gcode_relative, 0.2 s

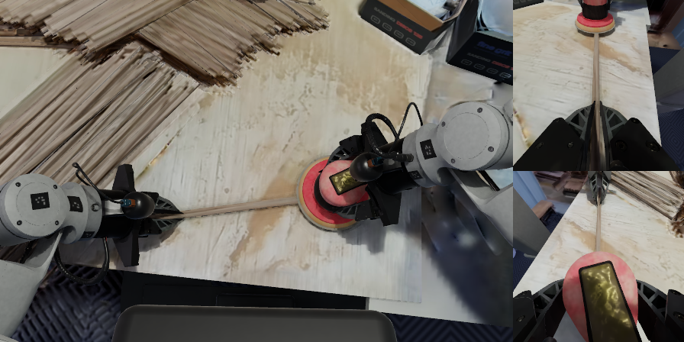R 252 -114 49, -11 60 -79, 98 19 0, 64. L 210 126 11, 10 -64 -76, -99 -16 0, 11. Camera 110 -3 815, 21 1 -98, 3 -100 0

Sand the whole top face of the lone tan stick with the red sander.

T1 G91 G1 X-1.4 Y7.5 Z0.1 A0.1 B0.0 C0.6 S23.3
T2 G91 G1 X0.0 Y0.0 Z0.0 A0.0 B0.0 C0.0 S0.0
